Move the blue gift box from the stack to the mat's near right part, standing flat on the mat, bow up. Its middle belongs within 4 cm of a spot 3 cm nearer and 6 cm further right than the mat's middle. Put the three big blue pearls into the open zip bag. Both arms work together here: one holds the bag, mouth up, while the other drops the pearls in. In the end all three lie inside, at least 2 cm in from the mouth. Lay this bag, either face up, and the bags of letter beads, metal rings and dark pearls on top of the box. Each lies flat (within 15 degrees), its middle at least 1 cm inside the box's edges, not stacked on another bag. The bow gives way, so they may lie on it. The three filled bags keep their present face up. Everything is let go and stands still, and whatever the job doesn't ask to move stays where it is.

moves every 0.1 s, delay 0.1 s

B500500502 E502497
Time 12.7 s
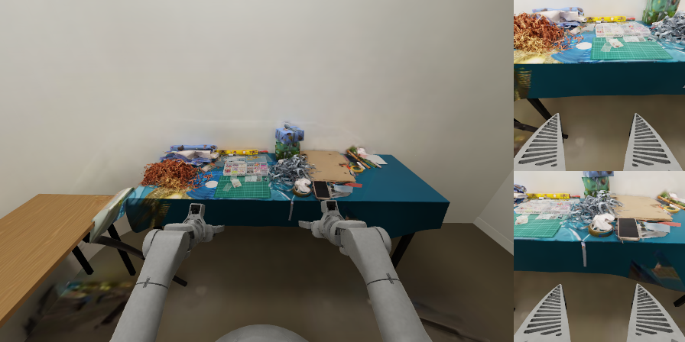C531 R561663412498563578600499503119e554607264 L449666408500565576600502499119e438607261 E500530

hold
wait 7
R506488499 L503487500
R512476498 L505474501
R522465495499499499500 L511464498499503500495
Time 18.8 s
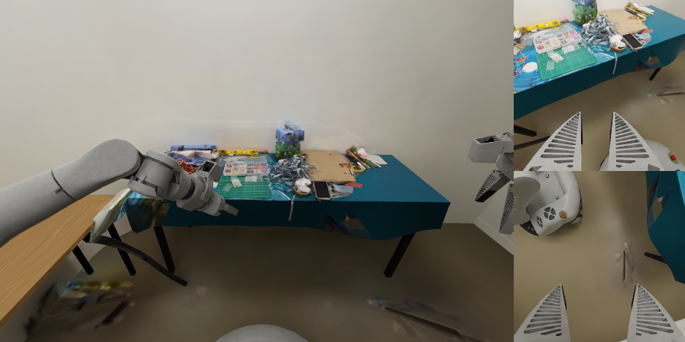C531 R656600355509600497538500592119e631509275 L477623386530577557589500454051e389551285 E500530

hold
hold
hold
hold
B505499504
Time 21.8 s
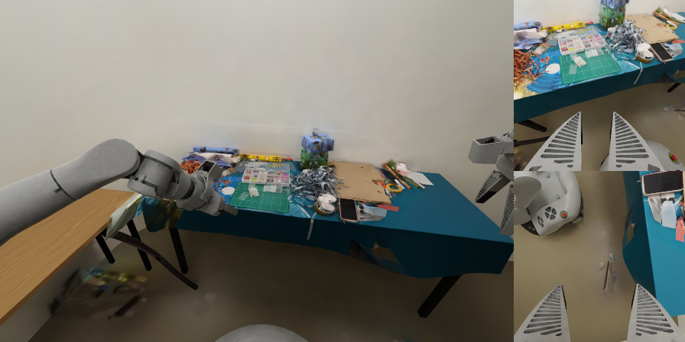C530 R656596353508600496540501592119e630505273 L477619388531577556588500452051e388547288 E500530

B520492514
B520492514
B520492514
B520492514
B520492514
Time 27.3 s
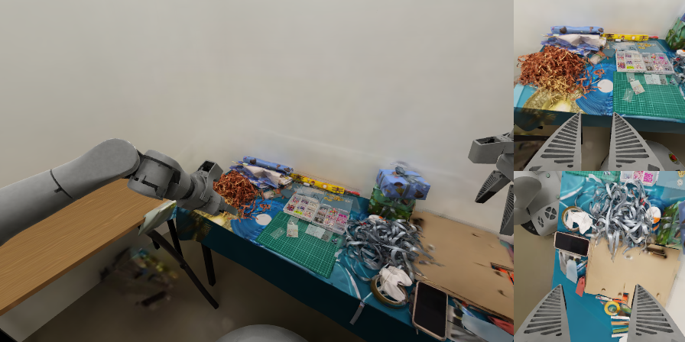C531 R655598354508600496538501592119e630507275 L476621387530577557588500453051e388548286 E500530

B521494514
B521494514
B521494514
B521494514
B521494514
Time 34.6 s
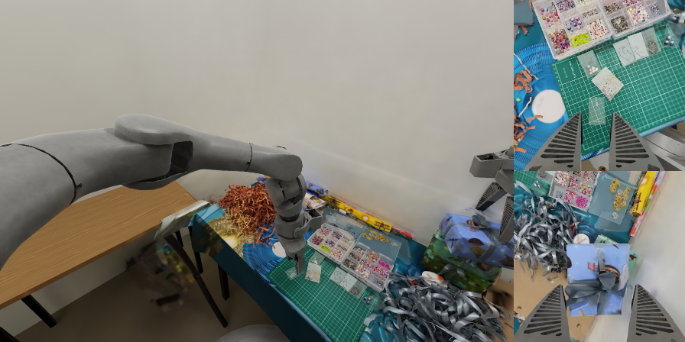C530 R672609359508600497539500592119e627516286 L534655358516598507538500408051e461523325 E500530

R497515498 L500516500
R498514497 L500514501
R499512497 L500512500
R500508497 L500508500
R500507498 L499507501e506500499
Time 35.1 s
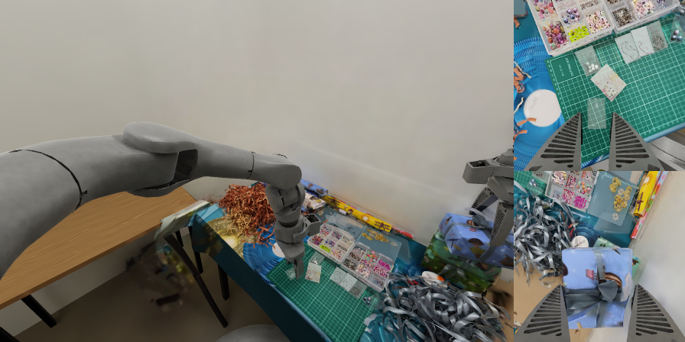C530 R670615360508600497539500592119e627517286 L534661358516598506538499408051e463526324 E500530

R500506498 L499507501e506500499
R501506498 L502504502
R501506498 L502504500
R501506498 L500505500
R501506499 L500507500
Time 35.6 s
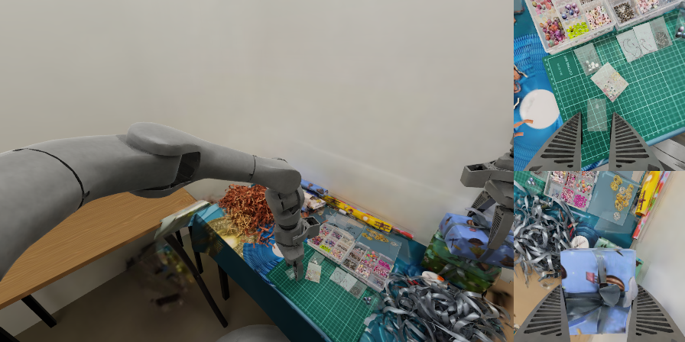C530 R670617360508600496539500592119e627518287 L534664358516598506538499408051e464527324 E500530

R502504499 L499505501
R502502499 L499503500
hold
R501501499500501500460 L499501501500501500495
R501501499500501500460 L499501501500501501495
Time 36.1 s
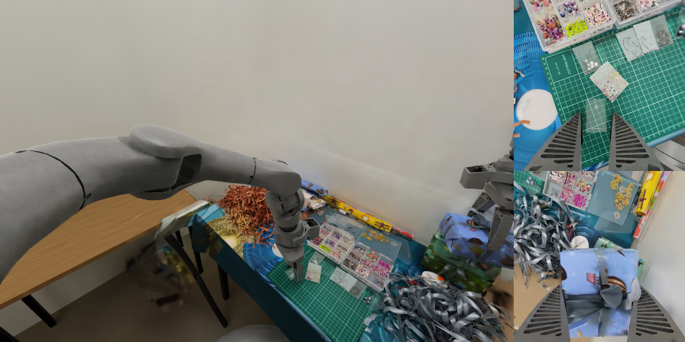C530 R670618359508600496539500592119e627518287 L534665358516598506538499408049e465528324 E500530

R501501499500501500460 L499501502501500501494
R501501499500501500460 L499501500500500500494
R501501499500501500460 L500501498499500500494
L501500500500500500494
L501500499500500500494
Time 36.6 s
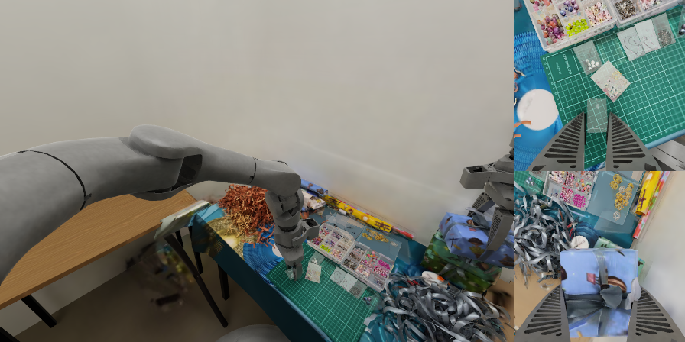C530 R670618360508600496540500592119e627518287 L533665359516599506538500408037e465528324 E500530

L500500499500500500494
L500500499500500500494
L500500499500500500495
L500500500500500500507
hold
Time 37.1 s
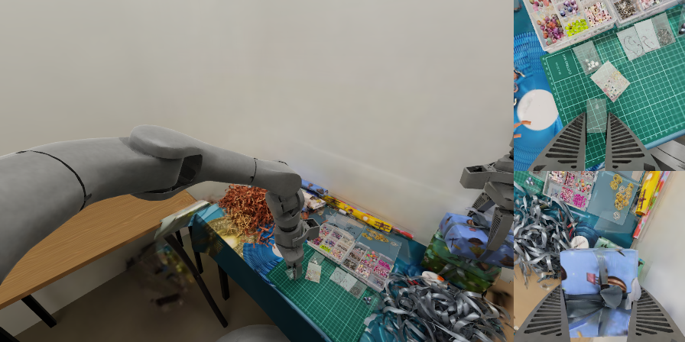C530 R670618360508600496540500592119e627518287 L533665359516599506538500407035e465527324 E500530

hold
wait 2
R499494498 L500487500
R497487497 L500473500
R488484491500502500490 L501467506502500496500
R479484487500503500490 L501469509504499493500
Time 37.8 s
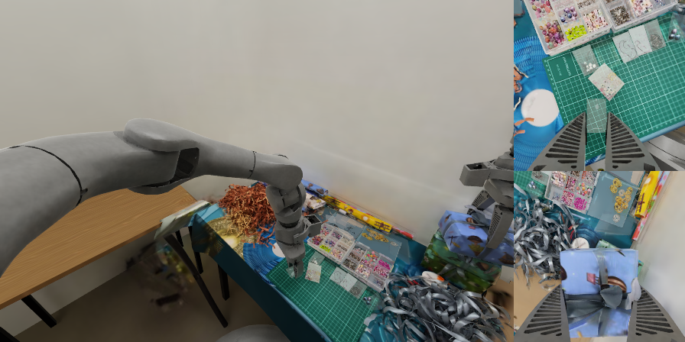C530 R668616359508600496540500592119e628516285 L534659358517598506538499407035e462525324 E500530

R471487489501504500490 L502480511506498490500
R468491490501505500490 L503491512506498489500
R467494489501505500490 L502496511506498489500
R481496493501503499490 L501498508504499493500
R481496493500503499490 L501498507504499492500
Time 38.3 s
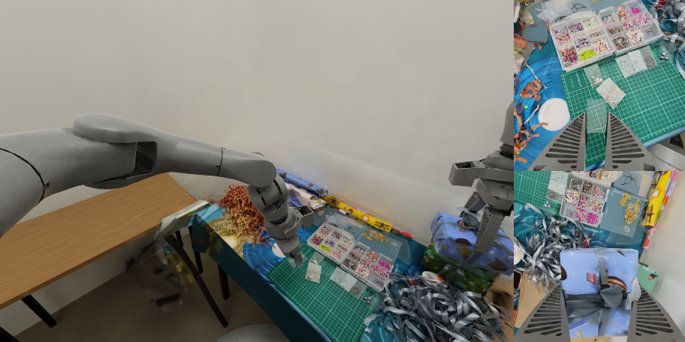C530 R653613353507600496546500589119e631509275 L535652361532594514540501408035e445524325 E500530

R474498488500504499490e504502489 L504498509506499490500
R467498486500505500490e504503487 L502499509506498489500
R477498492500504501490 L500501506504498493500e478514495
R478497493501503500490 L500501507504498492500e477515493
R471498489501504500490 L503499508506499489500
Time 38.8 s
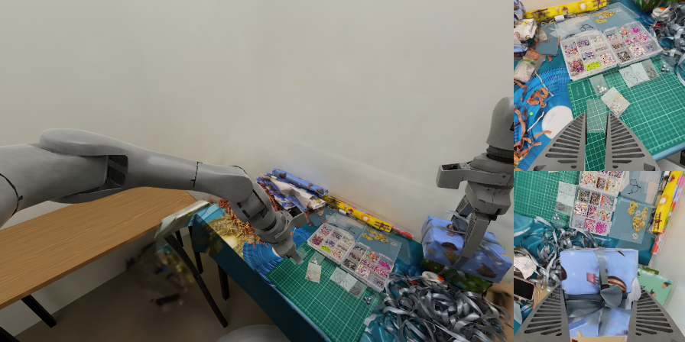C530 R641612348508600495551500586118e632509271 L537651365545586523542502409035e432529323 E500530

R469499487500504500490 L501500507506499489500
R470503488 L501500506505498490500
R467506490 L502500507505498490500
R465507490500502500490 L502500506505499490500
R479506490 L500501502503500493500
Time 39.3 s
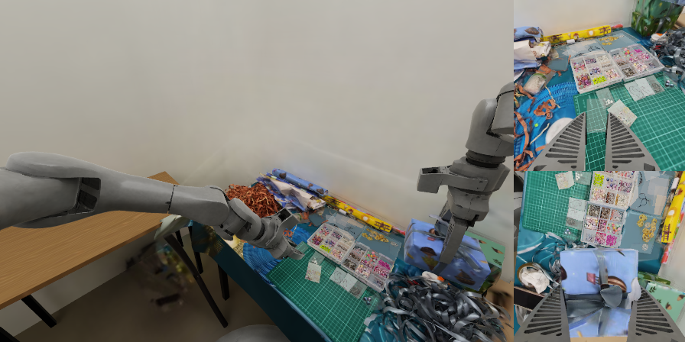C530 R624613344507600496554499584118e632509271 L538650369560574532545503411035e422536319 E500530

R481509490 L501501503503499492500
R473511492499500500490 L503500507505499490500
R470514488 L501502507506498489500
R471516487498499500490 L501502506506498489500e491526487
R470516487 L502503505505499489500
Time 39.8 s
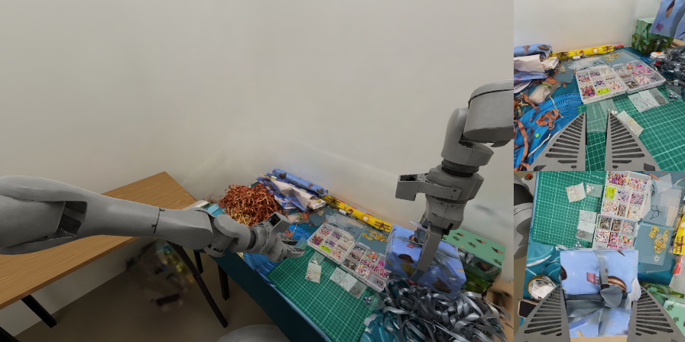C530 R610617341507600496555499584118e631511275 L540649373570559539547503412035e417545314 E500530

R469516486e494499516 L502503506505499489500
R481512487498499499490e495493512 L501502504503499493500
R482508493 L502501504504499493500
R473511492 L504497507506499490500
R471516487499499499490 L504500505506499489500
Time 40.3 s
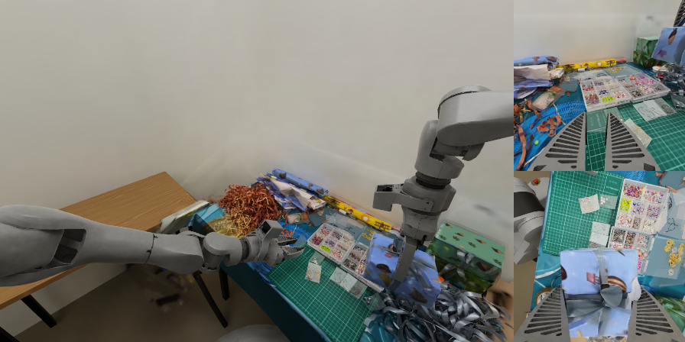C530 R595622339506600497554500584118e629511282 L540650376578544545549502413035e417555310 E500530

R483514487e492495514 L503501502504500493500
R482513487e490491516 L504501502504500492500
R473508498501498499490 L504498506506499489500
R471510496 L504501504506499489500
R471514491 L505502501504499491500
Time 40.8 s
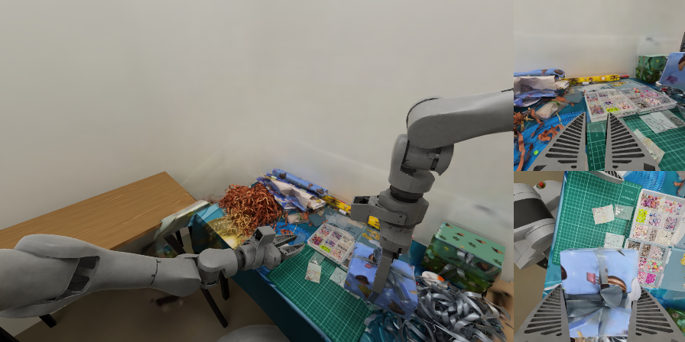C530 R582628334507600496553500585118e624511290 L541650380583526550551501414035e422567306 E500530

R469514491e481491523 L505501501504500493500
R468515492500498500490e478487524 L505500501504500493500
R480507499 L503499501502499495500
R480508498 L503500499
R474513492 L501498500
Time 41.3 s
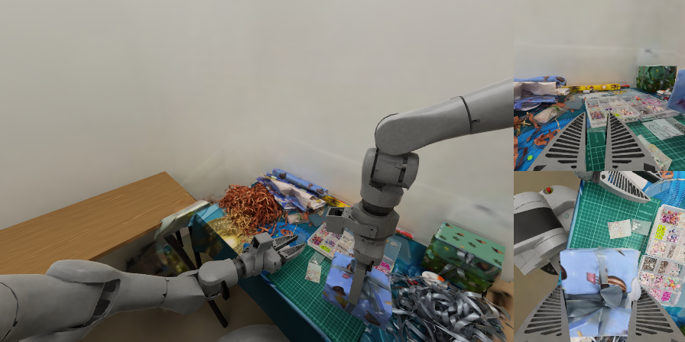C530 R567634331507600496551500586118e616509300 L542651381584515552552500415035e430576302 E500530

R472513493499498499490e476496521 L500497501
R478518495e478501519 L500497501
R485522497 L500497501
R490520494 L500498501
R496518496
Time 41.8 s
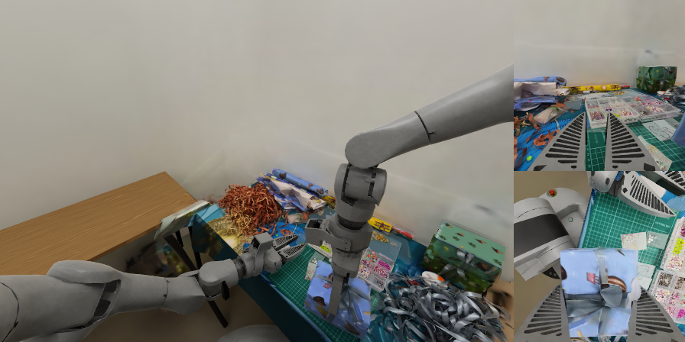C530 R556642329507600496550500587118e607510309 L543650381584515552552500415035e431576302 E500530

R499517498
R502515499
R503512499
R503509499
R503507499
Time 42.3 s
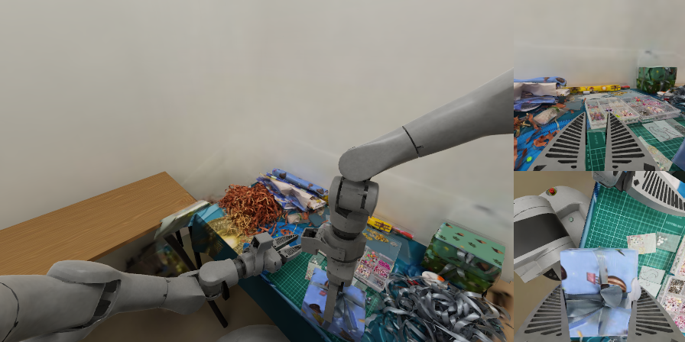C530 R554648328507600495550501587118e605515311 L543650381584514552552500415035e431576302 E500530

R503507500
R503507500
R503507500
R503506500
R503506500
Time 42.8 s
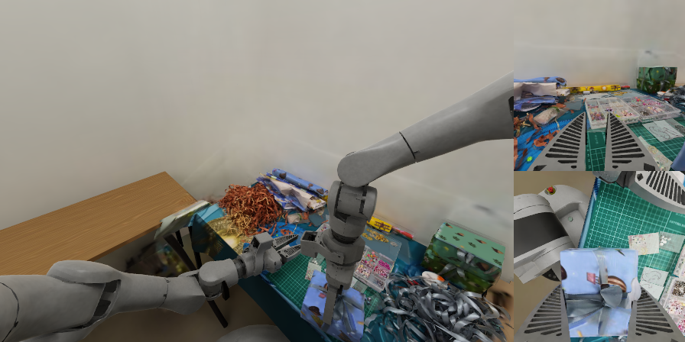C530 R554651328507600495550500587118e605516311 L543650381584514552552500415035e431576302 E500530

R503505499
R503503499
R503501500
R503501500
R503501500
hold
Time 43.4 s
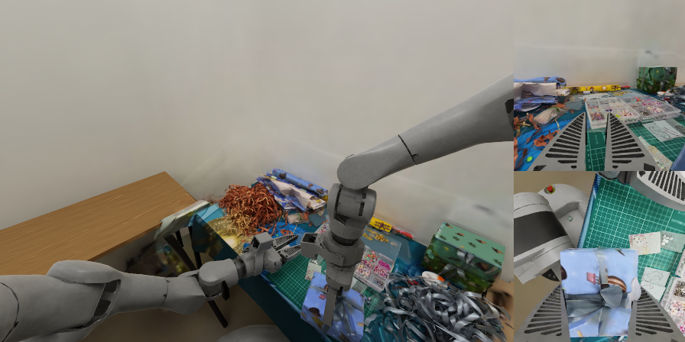C530 R555652328507600495550500587118e605517311 L543650381584514552552500415035e431576302 E500530

hold
hold
hold
R500500500500500500514
hold
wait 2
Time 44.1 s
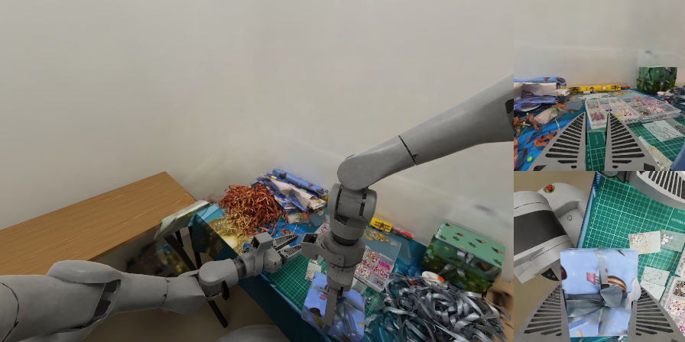C530 R555652328508600495550500587119e605517311 L543650381584514552552500415035e431576302 E500530

hold
R500492500
R500483500
R503476507500500501460
R506473515500500501460
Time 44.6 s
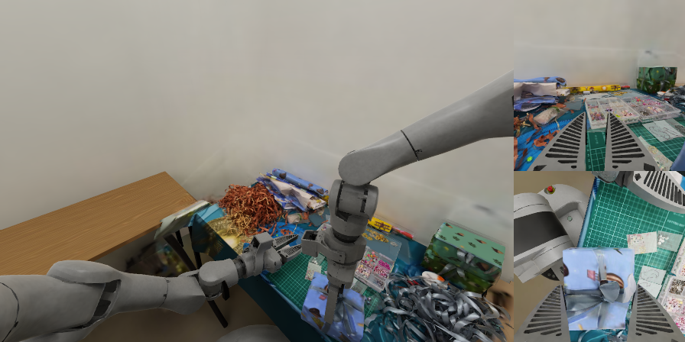C530 R555649329507600495550500587110e606515311 L543650381584514552552500415035e431576302 E500530

R508477527501500501460
R511483534502501501460
R512486535502501501460
R507491521501501501469
R507492521501501501485
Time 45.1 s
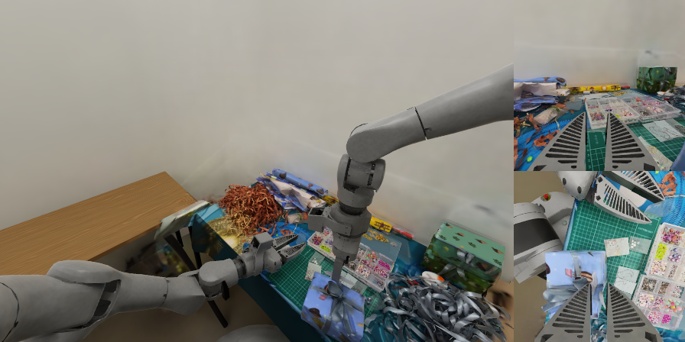C530 R560640341505600497550500587021e607511309 L543650381584514552552500415035e431576302 E500530

R509491529
R510490533501501501500
R508495534501501502500
R506501536
R504504531501501502500
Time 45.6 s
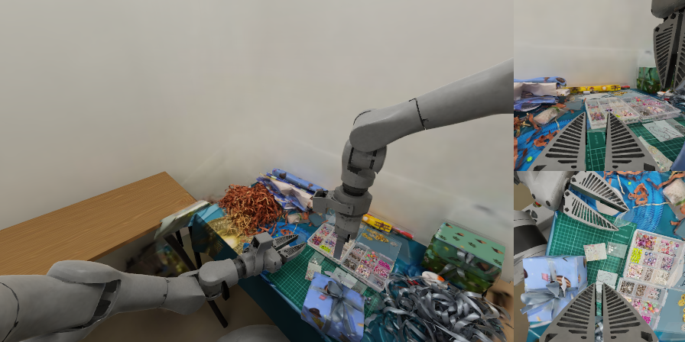C530 R564637356503600498550500586010e606511310 L543650381584514552552500415035e431576302 E500530

R504510528
R503514530500500501500
R502515529500500502500
R502516529
R503517530501501501500
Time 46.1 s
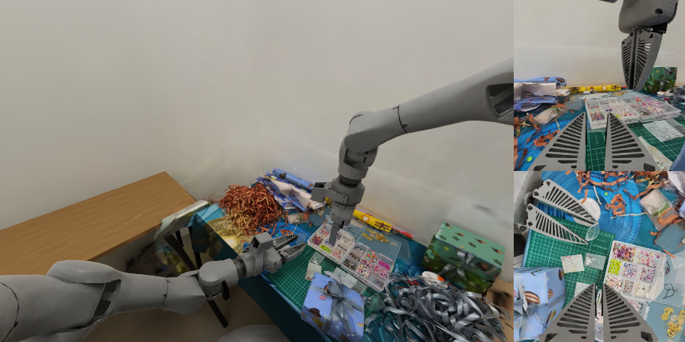C530 R566642373500600500551500586010e601516314 L543650381584514552552500415035e431576302 E500530

R502517527
R501513516500500501500
R501513512e495517503
R502514511500500501500
R499514508
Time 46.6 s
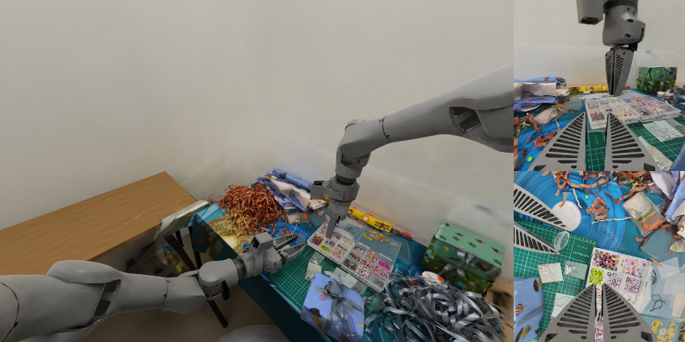C530 R569648384499600501551499586010e595523317 L543650381584514552552500415035e431576302 E500530

R499511507
R498508506500500501500
R498507504
R499506503
R499506502
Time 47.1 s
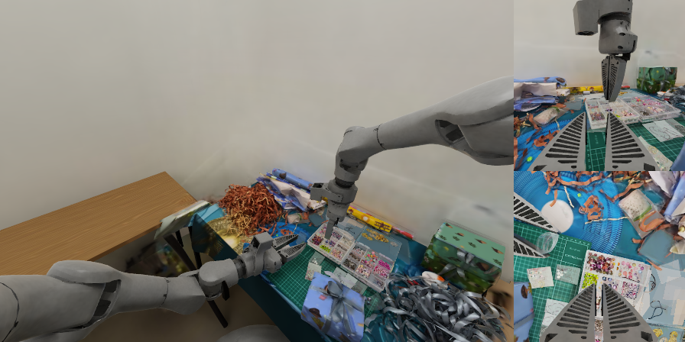C530 R569653387498600501551500586010e593529318 L543650381584514552552500415035e431576302 E500530

R499506502500500501500
R499506502
R499506502
R498504500
R498502499
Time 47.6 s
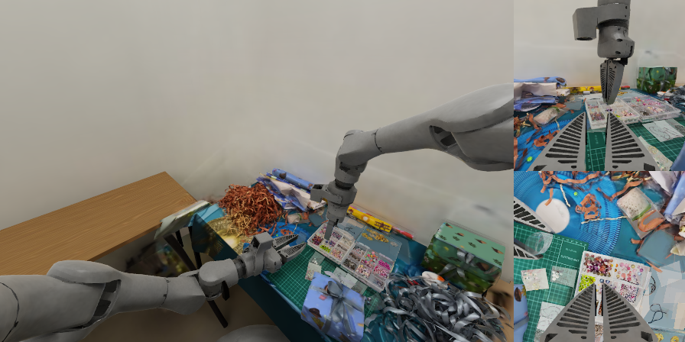C530 R570655388498600501551500586010e592531318 L543650381584514552552500415035e431576302 E500530

R498501500
hold
R498501500
hold
hold
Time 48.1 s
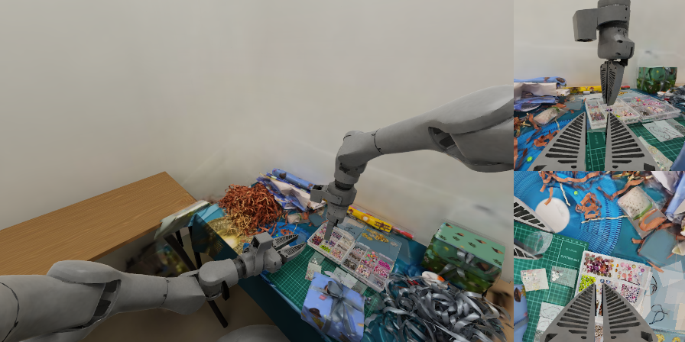C530 R569656388498600501551500586010e592531318 L543650381584514552552500415035e431576303 E500530

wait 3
B504503495
B506506489
B508509484
B509510482
B510511481
B510512481
B510512480
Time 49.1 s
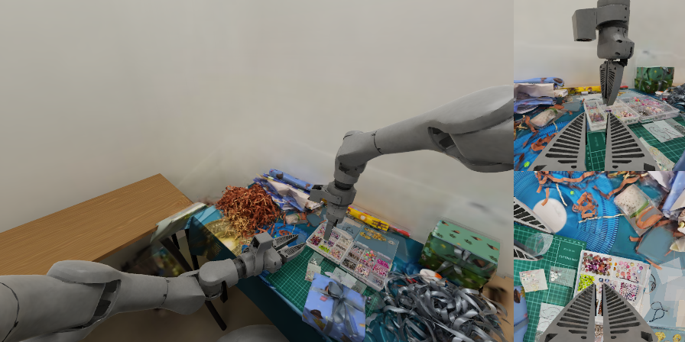C530 R565655390497600501552500585010e587531320 L539649383585514551552500415035e426575305 E500530

B510512480
B510512480
B509513480
B509513481
B509513481
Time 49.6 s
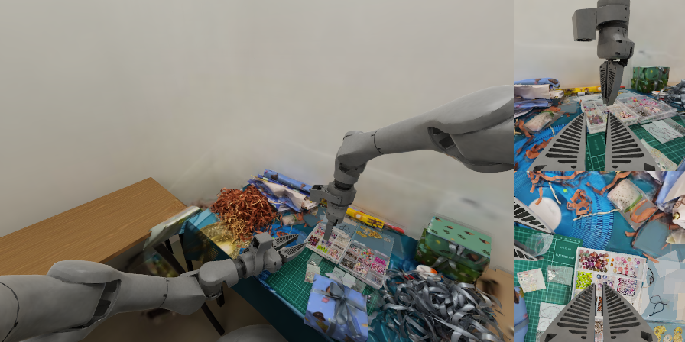C530 R568655391497600501552500586010e590531321 L541650383584514552552500415035e429576305 E500530

B509513481
B509513480
B509513480
B509513480
B509513480
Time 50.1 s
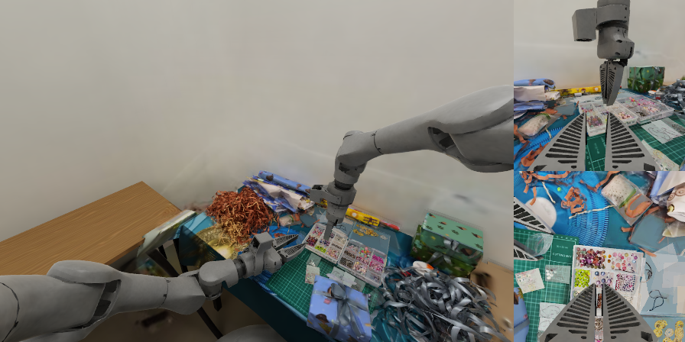C530 R567655385497600501552500586010e589531314 L540650377585514552552500415035e428576299 E500530

B509512480
B510512480
B510512480
B510512481
B510512481
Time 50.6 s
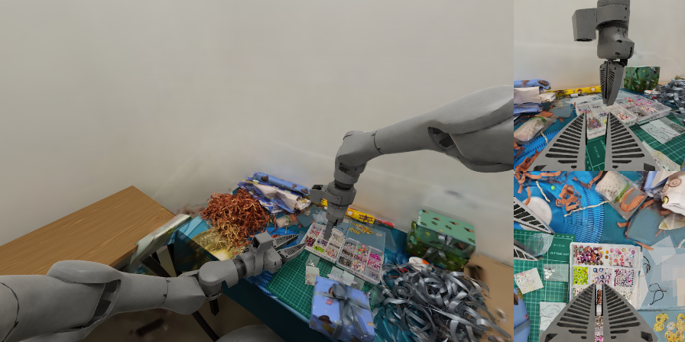C531 R568653393497600501551500586010e591529323 L541647385584514552553500415035e430573306 E500530

B510512481
B508509486
B506506492
B504504496
hold
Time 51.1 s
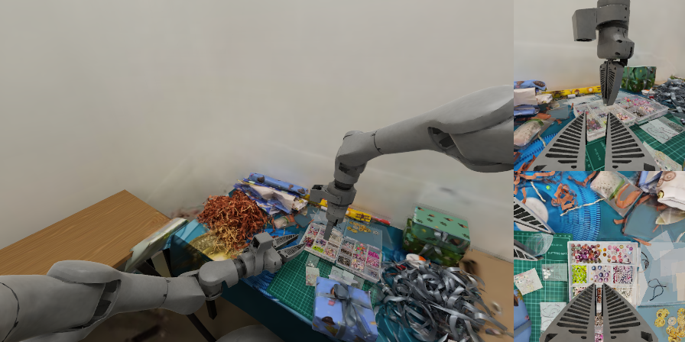C531 R567658388497600501551500586010e590534318 L541653381584514552553500415035e429579302 E500530

hold
hold
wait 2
R495503502501501501491
R490506505501501501491
R490510505
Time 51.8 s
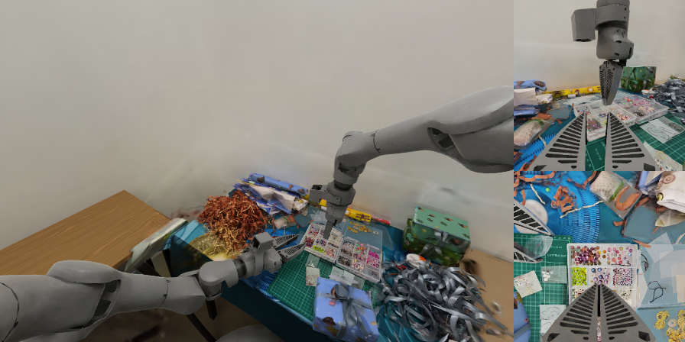C531 R567659389497600502551500586000e590535318 L541653381584514552553500415035e429579302 E500530

R491512503
R493510500
R493508499
R493506499
R494506499
